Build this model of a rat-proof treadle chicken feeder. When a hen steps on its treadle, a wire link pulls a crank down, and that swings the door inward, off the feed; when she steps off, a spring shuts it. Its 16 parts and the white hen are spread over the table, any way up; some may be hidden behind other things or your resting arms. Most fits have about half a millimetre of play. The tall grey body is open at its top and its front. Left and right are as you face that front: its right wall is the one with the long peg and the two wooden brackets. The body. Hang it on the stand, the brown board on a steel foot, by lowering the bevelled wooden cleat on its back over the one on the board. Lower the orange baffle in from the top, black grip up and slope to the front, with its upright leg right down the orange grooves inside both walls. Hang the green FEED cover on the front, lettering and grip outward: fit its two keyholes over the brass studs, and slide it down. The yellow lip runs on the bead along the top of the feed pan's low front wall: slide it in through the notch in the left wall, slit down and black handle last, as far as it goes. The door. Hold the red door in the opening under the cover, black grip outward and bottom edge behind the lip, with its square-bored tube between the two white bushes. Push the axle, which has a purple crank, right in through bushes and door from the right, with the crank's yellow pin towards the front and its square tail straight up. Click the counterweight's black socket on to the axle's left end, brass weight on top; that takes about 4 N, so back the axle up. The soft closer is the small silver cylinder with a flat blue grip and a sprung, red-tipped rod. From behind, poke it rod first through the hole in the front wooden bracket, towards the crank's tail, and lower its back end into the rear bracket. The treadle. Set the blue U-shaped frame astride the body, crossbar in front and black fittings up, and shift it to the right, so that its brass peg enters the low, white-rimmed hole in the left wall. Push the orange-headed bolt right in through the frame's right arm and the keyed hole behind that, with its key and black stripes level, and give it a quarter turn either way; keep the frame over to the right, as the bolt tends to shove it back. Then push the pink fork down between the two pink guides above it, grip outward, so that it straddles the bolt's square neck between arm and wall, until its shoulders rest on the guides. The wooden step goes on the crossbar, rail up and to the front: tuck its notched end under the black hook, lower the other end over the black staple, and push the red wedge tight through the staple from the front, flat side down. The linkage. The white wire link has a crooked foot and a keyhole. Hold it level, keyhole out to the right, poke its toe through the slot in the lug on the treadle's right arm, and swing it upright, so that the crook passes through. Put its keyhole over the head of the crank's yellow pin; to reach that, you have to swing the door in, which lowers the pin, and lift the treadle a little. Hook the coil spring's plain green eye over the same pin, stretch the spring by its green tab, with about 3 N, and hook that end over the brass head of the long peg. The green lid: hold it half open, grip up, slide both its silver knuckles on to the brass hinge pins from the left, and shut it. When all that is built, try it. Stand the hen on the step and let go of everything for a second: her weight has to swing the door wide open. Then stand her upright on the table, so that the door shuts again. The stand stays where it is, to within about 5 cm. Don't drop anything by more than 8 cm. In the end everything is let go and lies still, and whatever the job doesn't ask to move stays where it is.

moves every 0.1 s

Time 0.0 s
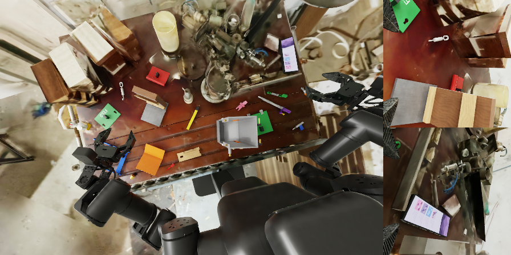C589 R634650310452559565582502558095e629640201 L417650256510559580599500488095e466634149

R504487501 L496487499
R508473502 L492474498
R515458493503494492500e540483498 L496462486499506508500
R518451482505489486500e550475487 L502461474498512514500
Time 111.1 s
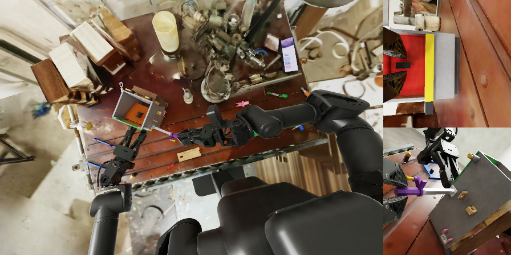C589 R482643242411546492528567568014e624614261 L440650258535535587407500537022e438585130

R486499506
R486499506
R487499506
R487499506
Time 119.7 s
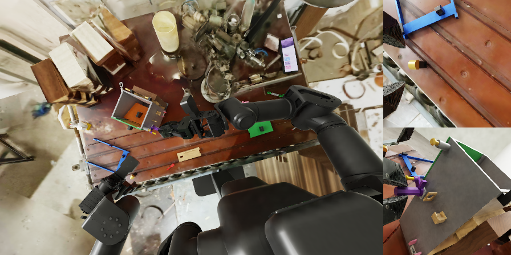C589 R461643250411545493529567568014e603615264 L420657188485597479581500441054e436573130

L498520497499499501491
L498523496498500500493
L498522495
L497519497
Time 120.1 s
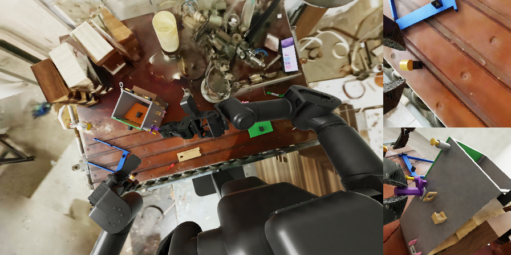C589 R461643250411545493529567568014e603615264 L419666187484596478581499441047e435575131

L498516497
L499511498
L499507499
L499504500
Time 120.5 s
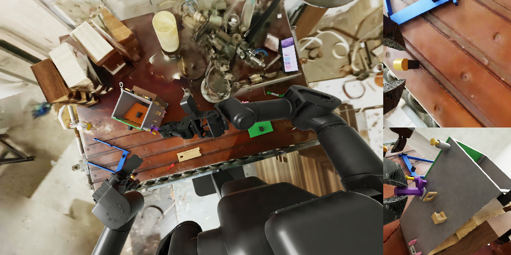C589 R461643250411545493529567568014e603615264 L418670186484596477581499441047e435577131

hold
hold
hold
L500500500500499501460
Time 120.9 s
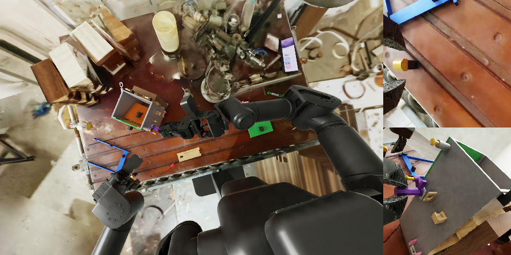C589 R461643250411545493529567568014e603615264 L418670186484596477581499441043e435577131

L500500500500499501460
L500500501500500500463
L500500501500501500482
L500500501500501500482
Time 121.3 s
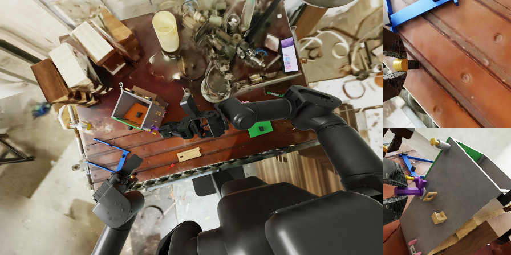C589 R461643250411545493529567568014e603615264 L418670186484596477581500442020e435577132

L500500501500500500482
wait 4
L500490500
L500481500
L479472507502509506490
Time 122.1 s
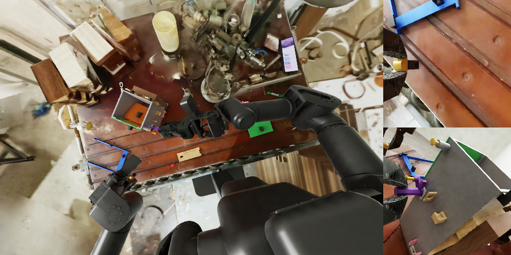C589 R461643250411545493529567568014e603615264 L417665187483596478580501440020e436575130

L459469512502517511490
L451471514503520515490
L449474517504522517490
L457476517505523517490
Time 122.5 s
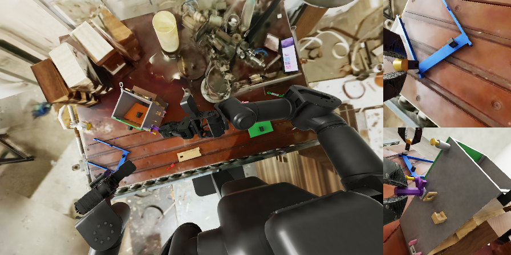C589 R461643250411545493529567568014e603615264 L398654194458590493555519419020e442570123

L463476517506523517490
L473478517507523517490
L478478518507522518490
L486480518507522517490
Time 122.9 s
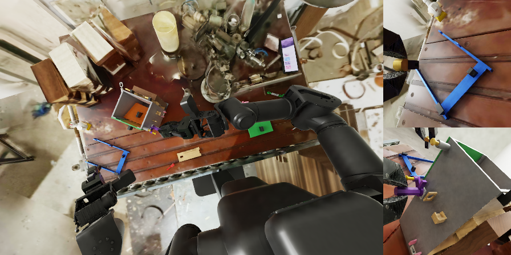C589 R461643250411545493529567568014e603615264 L386644204438575521516539409020e451565115

L492482519507522517490
L496484518507522517490
L500486518507522516490e518498489
L503486518507521517490e514503491
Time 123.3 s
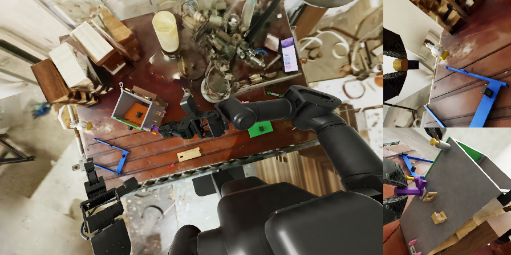C589 R461643250411545493529567568014e603615264 L385635215433553552474548416020e458562111

L504485520508521517490
L508487522508521517490
L508488521508521518490
L511489523508521517490
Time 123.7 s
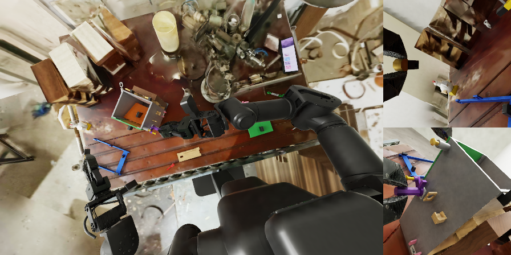C589 R461643250411545493529567568014e603615264 L389629225443528577437545437020e459566110

L511489524508521517490
L513488525507522518490
L513489525507522519490
L514490525506521519490
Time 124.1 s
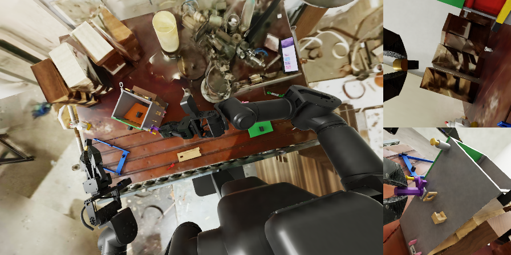C589 R461643250411545493529567568014e603615264 L395623236468507594410529467020e453574114

L514491525506521519490
L515491525506522519490
L514493524505522520490
L515494524504521521490
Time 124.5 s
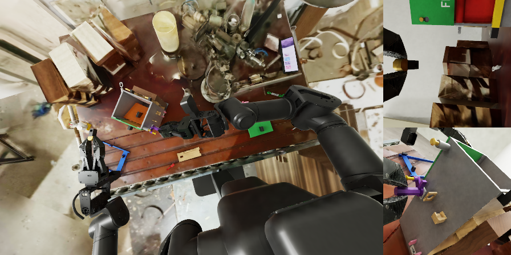C589 R461643250411545493529567568014e603615264 L403620246500495600400502500020e444582123

L514495524503521521490
L514496524502522520490
L513497523501521521490
L513499522500521522490
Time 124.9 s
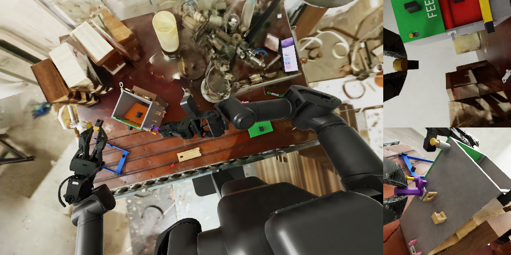C589 R461643250411545493529567568014e603615264 L410619255533499594409473531020e433585137

L513501521499521522490
L511503520497520522490
L510504519496520522490
L509505517495520522490
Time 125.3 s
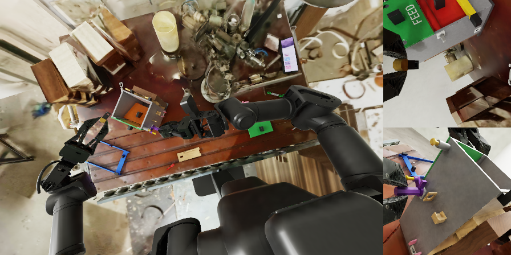C589 R461643250411545493529567568014e603615264 L415621262557518580435450557020e424582155

L508507516494519522490
L507510514492519522490
L506512512490519523490
L504513510489518523490
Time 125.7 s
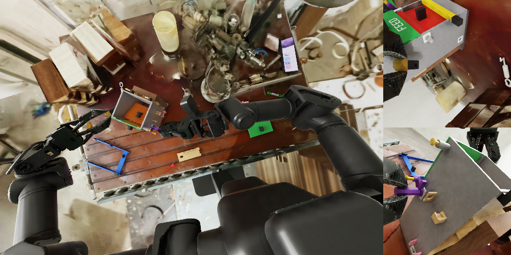C589 R461643250411545493529567568014e603615264 L418625267566547558472444578020e420573174

L503513508489517523490
L502511507488516523490
L501509507487515522490
L500508506487514521490
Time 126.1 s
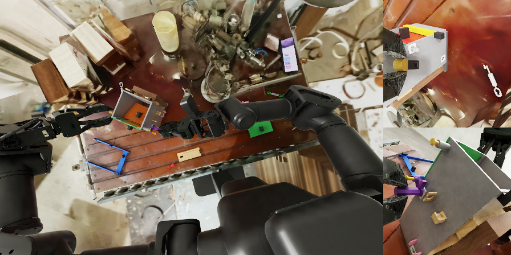C589 R461643250411545493529567568014e603615264 L419631269557576531508458590020e421564187

L499511503485514522490
L499512499484513522490e511471531
L500511498483513522490e514469532
L498509496486510517490
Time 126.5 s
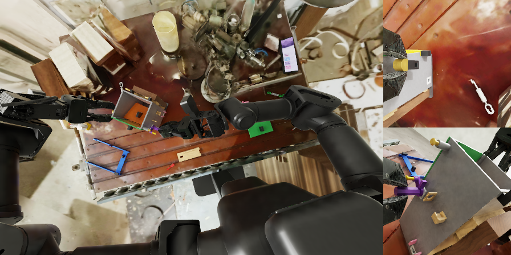C589 R461643250411545493529567568014e603615264 L418636269533594502534486593020e425554199

L500507497489507512490
L499505497494503507490
L501502499
hold
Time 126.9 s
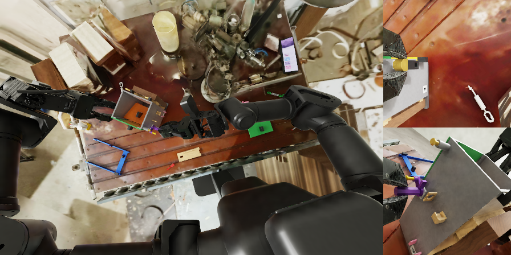C589 R461643250411545493529567568014e603615264 L418638268525597494538496592020e427551203

hold
hold
L501501499499500498490
L502500498498501495490
L503501497499501497490
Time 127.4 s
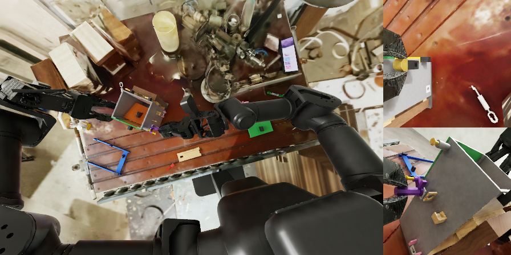C589 R461643250411545493529567568014e603615264 L418637267529595493539495592020e427553204

L504503498
L505500499
L503499499e503493503
L502500498e503493503
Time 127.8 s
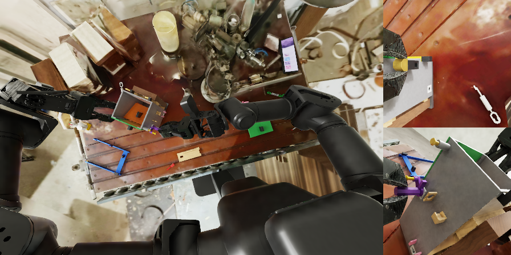C589 R461643250411545493529567568014e603615264 L420638267529595493539495592020e427551204

L501499498
L502500499
L503500499
L504500499
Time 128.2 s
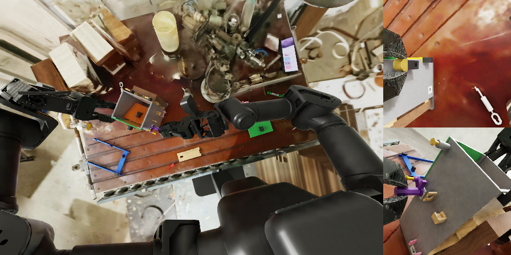C589 R461643250411545493529567568014e603615264 L421638266529595493539495592020e428550204

L503499499
hold
hold
L500500500
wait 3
L502500499
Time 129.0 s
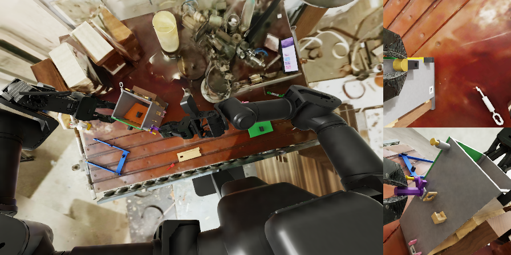C589 R461643250411545493529567568014e603615264 L421638266529595493539495592020e428550203

L503499499
L504499499
L504499498
L505499498
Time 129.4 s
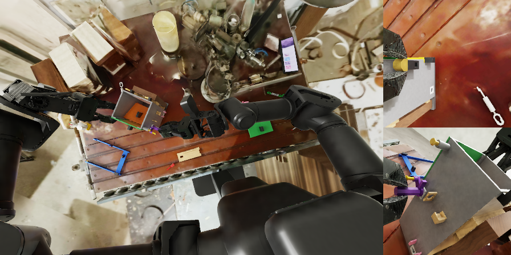C589 R461643250411545493529567568014e603615264 L422638266528596493538495592020e427548202

L506499498
L506500498
L505500498e502495502
L503500499e503496503
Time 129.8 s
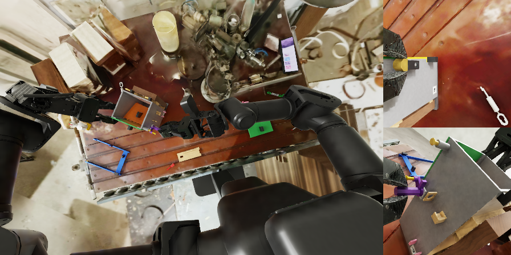C589 R461643250411545493529567568014e603615264 L423638265529595493539495592020e428547202

hold
hold
hold
L501500500499500500514
L501500500499500500513
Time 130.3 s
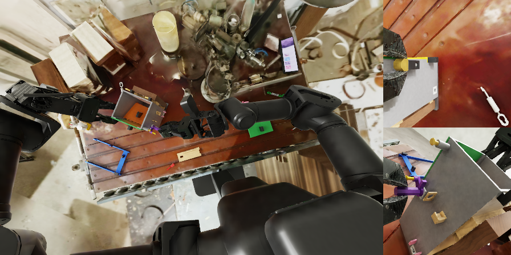C589 R461643250411545493529567568014e603615264 L424637265529595492539495592024e428547202

L500500500500500500511
L499501499500500500505
hold
hold
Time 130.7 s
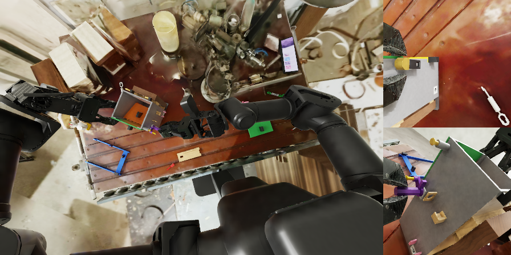C589 R461643250411545493529567568014e603615264 L424637265529595492539496592031e428547202

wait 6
R500500500500500500520
R500500500500500500520
R500500500500500500517
R500500498500500499508
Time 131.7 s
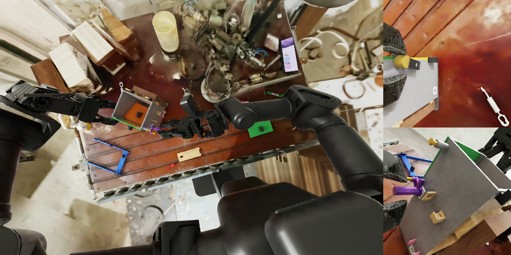C589 R461643250411546493529567568031e603615264 L424638265529595492539496592031e428547202

R500500498
R500499497
R500500497
R500500497
R500500498
R500500498
R500500497
R500500497
R501500497
R501500497
R500500497
R500500498
R501500498
R501500498
R500501498
R500501498
R500501498
R500500497
R500500497
R501500498
R501500498
R501500498
R501500498
R501500498
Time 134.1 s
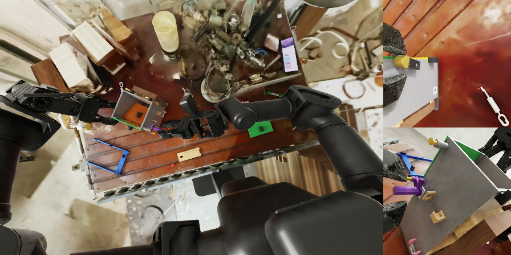C589 R461643250411546493530567568033e603614264 L424638265529595492539496592031e428547202

hold
hold
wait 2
R508496500500500501522 L499494501
R516492501500500501522 L497488501
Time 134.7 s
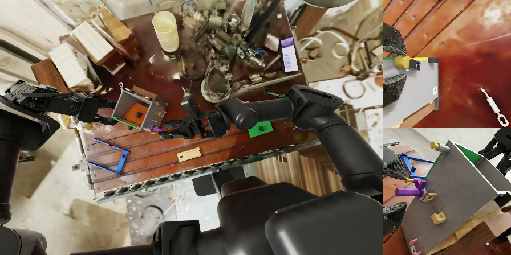C589 R463641250411545493529567568043e606614264 L423637265529595492539496592031e428547202

R531493507500501500516 L494479503
R541496511501502499506 L493474504
R551509521504504498500 L494478504
R556520526505505497500 L495483503
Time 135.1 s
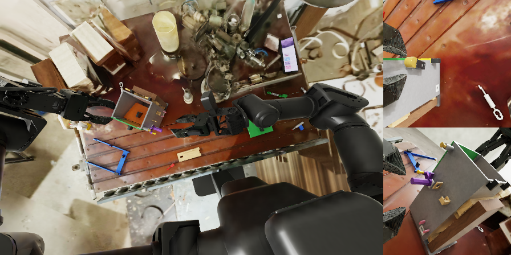C589 R479641255411546497531564570053e622612263 L421629266529595492539496592031e429545202

R560523528505505497500e556498480 L498491502e506493507
R561519527505505497500e556495475 L500496502e506492508
R563515524504506497500 L498499498
R565512522504506497500 L498499499
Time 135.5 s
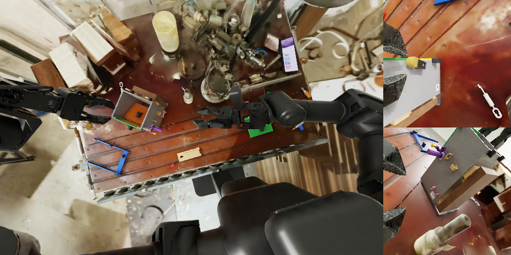C589 R503647266413548506537558572053e644607255 L420627266529595492539496592031e430544204

R566509522505506497500 L500498500
R567507521505505497500
R567504518505505497500 Le504495506
R568502517505506497500e543458463 Le505495507
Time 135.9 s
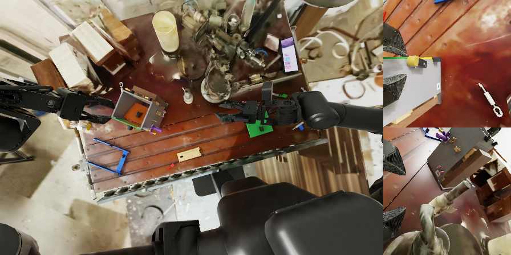C589 R529647274414549515543552574053e664592243 L421627266529595493539495592031e431543205

R568500513504505497500e537453461 L498499499
R568501511504505496500
R568500509504505496500
R569499507504505496500
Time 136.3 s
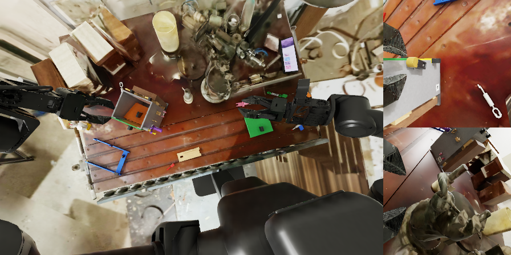C589 R554644279416549523548546575053e675571229 L420627266529595492539496592031e431542205

R571499505504505496500
R571498503504505496500
R571497500504506496500 Le504497505
R572496499504506496500 Le504496506
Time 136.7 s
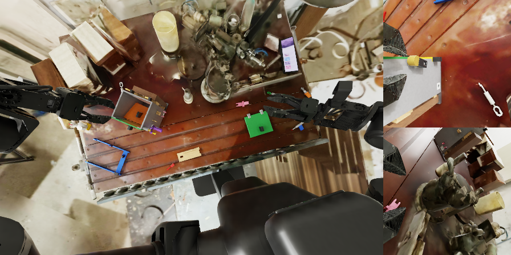C589 R581641280419549532553540575053e676548217 L421627266529595493539495592031e432542206

R572496496504506496500e488455479 L498500499
R572495496504506495500e487462482
R571497490503506495500
R570495489505506496500
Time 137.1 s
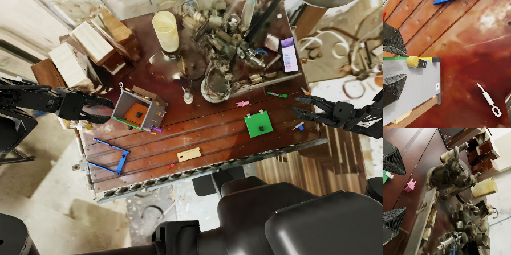C589 R608637278423549541560532573053e672534209 L420627266529595493539495592031e432541207

R569496486505506496500
R568497484505506496500
R567500480506507497500
R565502477506507497500
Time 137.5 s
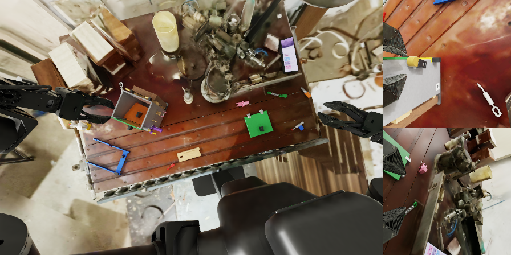C589 R635635271429548551567523571053e671533202 L420627266529595493539495592031e432541207

R560509472506507496500
R556514470507507496500 Le503498505
R544522467507507497500 Le504497505
R534527467506506498500
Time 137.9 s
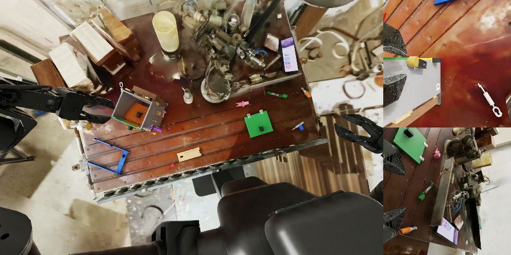C589 R656640260437545563574512566053e675542197 L420627266529595492539496592031e433540208

R520532469505505499500
R512535473505505498500
R500537477505504499500
R495539479505503499500e503545476
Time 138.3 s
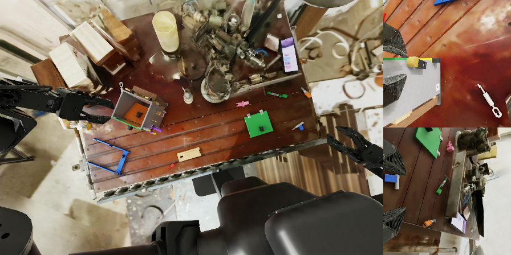C589 R660654248443543570579506561053e679559195 L420627266529595492539496592031e433540208

R488539484505502499500e496541458
R490535492507505499500
R490526497506504500500
R491520499504503500500e485526462
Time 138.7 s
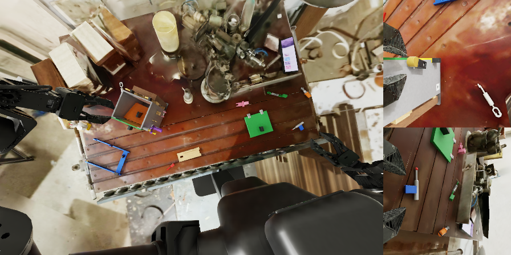C589 R656668242445540574581502559053e677573181 L420627266529595492539496592031e433540208

R495511501502502499500e489514473
R502500504503503499500
R501498502
hold
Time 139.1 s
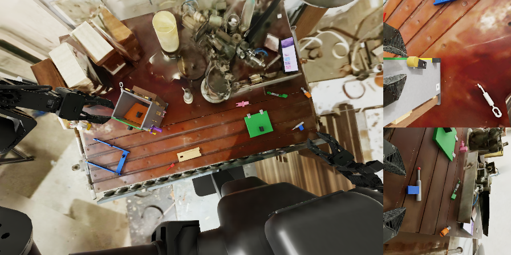C589 R655669243448538576582500557053e674575175 L420627266529595492539496592031e433540208

hold
hold
R494502507495500497489
R488505515490500493489
R484505516491498494491e507469516
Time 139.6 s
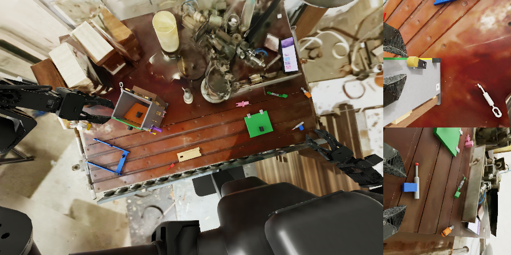C589 R653671247451547573583499556045e676569180 L420627266529595492539496592031e433540208

R485506511492499496500e503480509
R491505511496501498500
R490506509
R493507506
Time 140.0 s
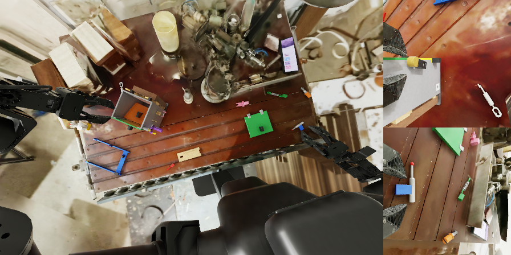C589 R649673251452552571583500556043e677565182 L420627266529595492539496592031e433540208

R494504505
R496502503
R498501501
hold
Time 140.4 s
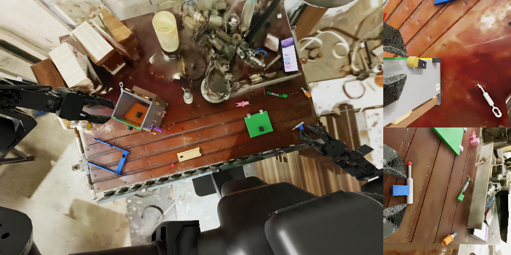C589 R648674252452552571583500556043e678566183 L420627266529595492539496592031e433540208

hold
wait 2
R499501500500500500460
R499501500500500500460
R500501499500500500467
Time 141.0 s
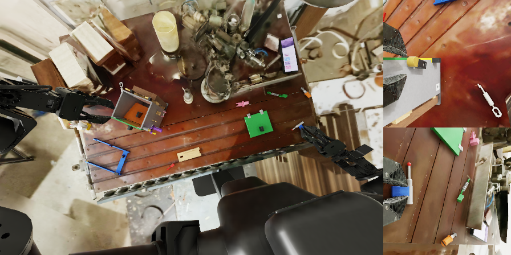C589 R648674253452552571583500556016e678566183 L420627266529595492539496592031e433540208

R500501499500500500485
R500501499500500499485
R500501499500500499485
hold
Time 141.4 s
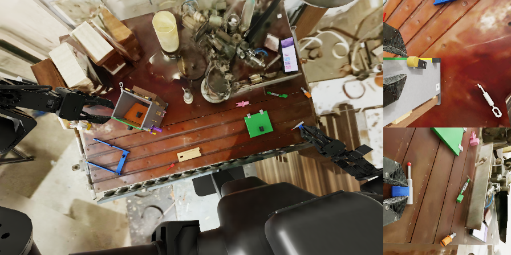C589 R648674253452552571583499556016e677565183 L420627266529595492539496592031e433541208

hold
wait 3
R501491499 L499500499504496496500
R501481499 L497499498508491492500
R482473506499494500490 L494498495512485487500
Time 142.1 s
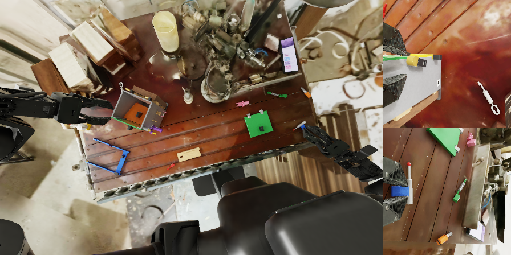C589 R647670253452553570582499557016e677561183 L420627266537593503530485594031e430542202

R463472512498488499490 L495496497515482484500
R447474519499483499490 L495495495515481483500
R441479521499482498490 L496494495514481483500
R437481523501483499490 L497493496513480482500
